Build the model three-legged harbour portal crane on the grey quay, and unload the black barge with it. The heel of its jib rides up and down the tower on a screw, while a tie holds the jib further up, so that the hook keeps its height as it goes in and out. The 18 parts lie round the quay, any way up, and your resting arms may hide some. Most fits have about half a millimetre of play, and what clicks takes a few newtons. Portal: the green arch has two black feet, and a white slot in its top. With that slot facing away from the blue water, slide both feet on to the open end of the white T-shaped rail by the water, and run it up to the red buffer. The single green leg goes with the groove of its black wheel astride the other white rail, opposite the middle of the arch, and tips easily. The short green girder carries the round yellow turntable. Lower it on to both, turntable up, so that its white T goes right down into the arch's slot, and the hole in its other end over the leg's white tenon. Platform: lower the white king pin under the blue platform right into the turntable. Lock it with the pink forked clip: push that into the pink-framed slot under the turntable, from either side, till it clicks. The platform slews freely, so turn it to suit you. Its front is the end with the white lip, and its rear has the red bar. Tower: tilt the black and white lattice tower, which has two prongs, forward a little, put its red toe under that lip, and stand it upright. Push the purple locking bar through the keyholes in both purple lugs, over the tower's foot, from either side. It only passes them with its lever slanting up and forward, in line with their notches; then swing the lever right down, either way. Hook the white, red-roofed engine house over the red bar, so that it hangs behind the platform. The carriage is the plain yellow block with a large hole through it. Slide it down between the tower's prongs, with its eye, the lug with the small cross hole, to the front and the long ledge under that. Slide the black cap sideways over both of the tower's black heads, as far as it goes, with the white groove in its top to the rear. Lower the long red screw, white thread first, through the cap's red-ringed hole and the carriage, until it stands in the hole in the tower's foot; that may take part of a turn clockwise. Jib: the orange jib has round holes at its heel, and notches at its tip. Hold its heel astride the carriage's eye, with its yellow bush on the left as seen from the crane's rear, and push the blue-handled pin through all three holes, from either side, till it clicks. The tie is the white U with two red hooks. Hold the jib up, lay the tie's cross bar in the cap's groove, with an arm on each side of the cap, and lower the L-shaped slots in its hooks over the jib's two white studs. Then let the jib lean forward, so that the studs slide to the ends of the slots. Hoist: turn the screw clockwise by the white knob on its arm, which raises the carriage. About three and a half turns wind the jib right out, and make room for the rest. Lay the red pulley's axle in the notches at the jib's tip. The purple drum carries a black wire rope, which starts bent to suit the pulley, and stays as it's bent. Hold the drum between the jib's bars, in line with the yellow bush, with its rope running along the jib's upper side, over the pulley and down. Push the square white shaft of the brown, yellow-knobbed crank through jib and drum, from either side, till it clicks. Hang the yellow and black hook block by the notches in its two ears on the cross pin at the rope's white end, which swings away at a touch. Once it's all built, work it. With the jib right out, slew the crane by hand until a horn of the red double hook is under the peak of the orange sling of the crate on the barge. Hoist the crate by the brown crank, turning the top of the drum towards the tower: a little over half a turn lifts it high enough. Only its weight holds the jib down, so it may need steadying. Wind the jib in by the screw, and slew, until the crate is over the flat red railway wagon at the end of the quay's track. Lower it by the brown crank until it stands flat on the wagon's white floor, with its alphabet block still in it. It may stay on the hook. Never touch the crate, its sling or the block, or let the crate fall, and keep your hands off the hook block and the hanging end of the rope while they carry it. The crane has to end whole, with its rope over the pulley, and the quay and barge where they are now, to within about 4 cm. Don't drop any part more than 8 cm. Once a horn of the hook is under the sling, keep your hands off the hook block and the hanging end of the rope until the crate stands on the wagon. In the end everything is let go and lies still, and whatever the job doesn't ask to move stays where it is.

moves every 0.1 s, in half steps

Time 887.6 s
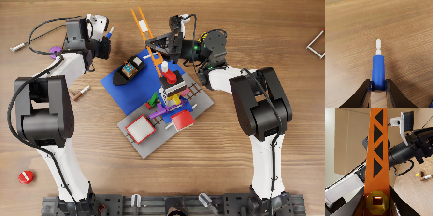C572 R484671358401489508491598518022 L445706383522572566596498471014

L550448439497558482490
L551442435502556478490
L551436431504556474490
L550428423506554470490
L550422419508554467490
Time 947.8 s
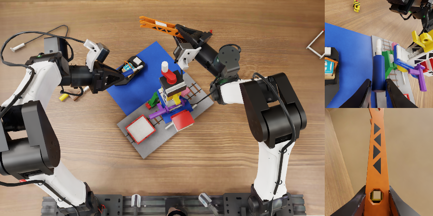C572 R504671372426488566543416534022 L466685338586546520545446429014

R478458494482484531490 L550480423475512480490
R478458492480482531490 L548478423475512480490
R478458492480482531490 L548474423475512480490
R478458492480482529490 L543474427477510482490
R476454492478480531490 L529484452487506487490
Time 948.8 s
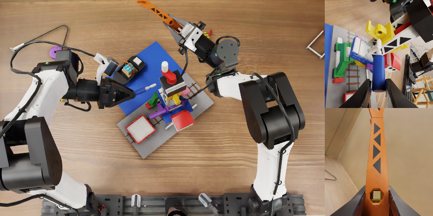C572 R499657371419475554559453566022 L475678322593537506532429437014

R475446484465470536490 L507506492494502498490
R477446484465468536490 L504506494
R477446482466468534490 L502506498
R479446484466468534490 L500506498
R479450482464466532490 L500504500
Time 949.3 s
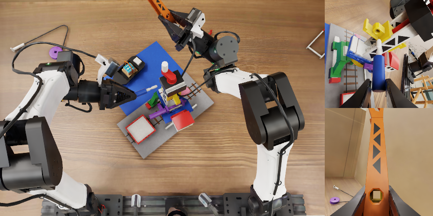C572 R496649369417469546553482583022 L476678321593536505531429437014

R479450480464466530490 L500506500
R479458480462466525490 L500506500
R479460479462466525490 L500506500
R479464479460466523490 L500504500
R479470480458466523490
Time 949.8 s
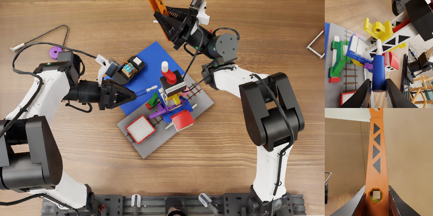C572 R493644367414465538537511592022 L476678321593536505531428438014

R481478481458468521490
R481484483457470519490
R481490485457472517490
R481494485455472517490
R481504487455472515490
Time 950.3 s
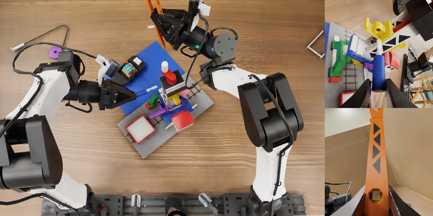C572 R490644365413465534519540590022 L476679321593536504531428438014

R481512487453474513490
R481524489451474511490
R481536491449476508490
R480552493445476506490
R480566495444478504490
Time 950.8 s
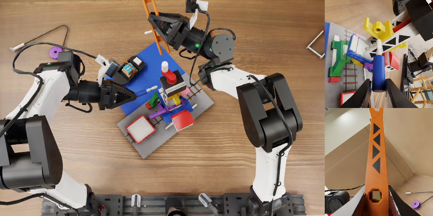C572 R488645363411467530503564577022 L476679321593536504531428438014

R482580493440478500490
R482590493438480500490
R483594491438482498490
R483596489440482498490
R485580491456486499490
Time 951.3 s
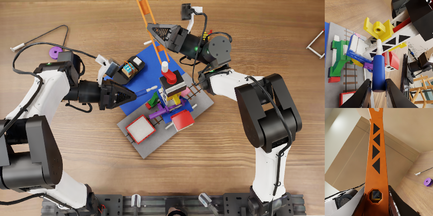C572 R487654361408475530494585553022 L476679321593536504531428438014

R487576491458488499490
R486582493456490497490
R487586491456490495490
R488576493466492496490
R488572493470492496490
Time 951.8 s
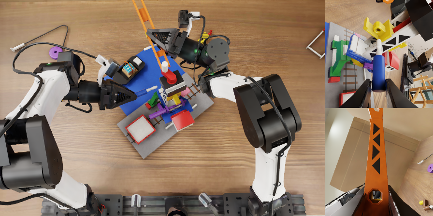C572 R486659360407479530491593536022 L476679321593536504531428438014

R488570495472492496490
R488576493470492496490
R489576491468494494490
R489576491468494494490
R491570491472494494490
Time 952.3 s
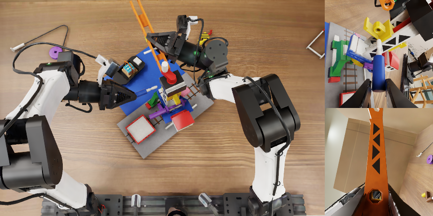C572 R485663359406482530489596525022 L476679321593536504531428438014

R492560493478494496490
R492558495482496495490
R492556497486496495490
R492556497488498493490
R492556497488498493490
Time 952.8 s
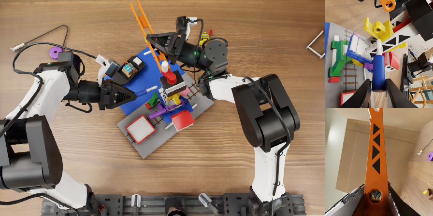C572 R485664358406483529489597521022 L476679321593536504531428438014

R492554497488498493490
R494546498490498495490
R496528498494498498490
R498510498
hold
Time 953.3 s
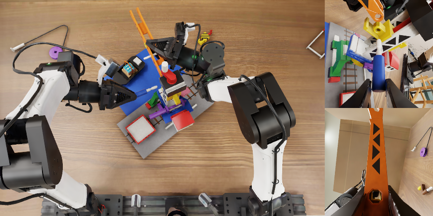C572 R485671358405487529491598516022 L476679321593536504531428438014

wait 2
R502502496
R503508492
R505510490502500498490
R503506492
R502502496
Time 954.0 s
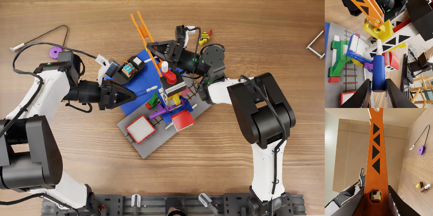C572 R485673356405487529492599515022 L476679321593536504531428438014

R502496500
R502494500
R502494500
R500494500
R500494500
R502494500
R502494500
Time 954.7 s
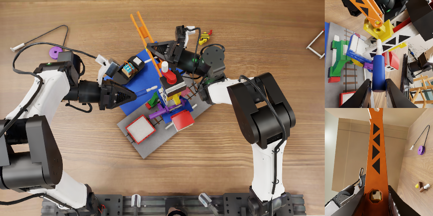C572 R485673356405487529492598516022 L476679321593536504531428438014

R502496500
R500494500
R500496500
R502496500
R500494502
R500490504502502502490
R500490504
R500492502
R498492502
R498494502
R498494502
R498494502
R498494502
R498494502
R500494504
R500494504
R500494504
R500494504
R500494502
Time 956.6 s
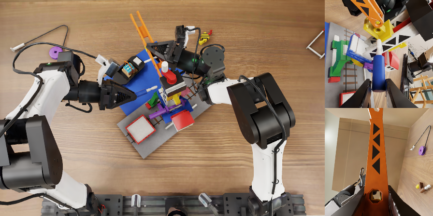C572 R485672356405487529491598517022 L476679321593536504531428438014

R500494502
R500496502
hold
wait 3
R502502498
R504506494
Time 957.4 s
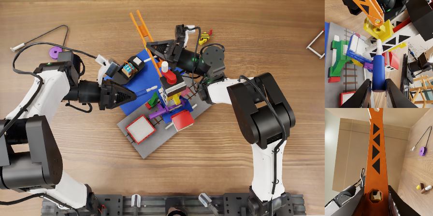C572 R485672357405486529491598517022 L476679321593536504531428438014

R505510492
R507514490
R509520489
R509528487496500496490
R509532485494500496490
